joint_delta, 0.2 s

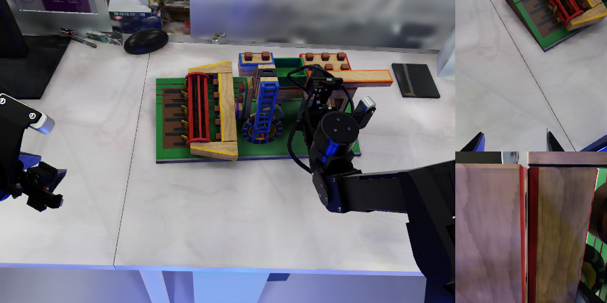R joints 19 123 64 61 15 90, 559 -147 143, 100 8 2, 2 1 -100, 79. L joints 3 55 56 -46 18 20, 283 264 202, 65 -28 -71, -40 -92 -1, 44. Camera -10 8 700, 57 0 -82, 7 -100 5

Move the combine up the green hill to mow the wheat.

R516509505471511496460 L500500500500500500501
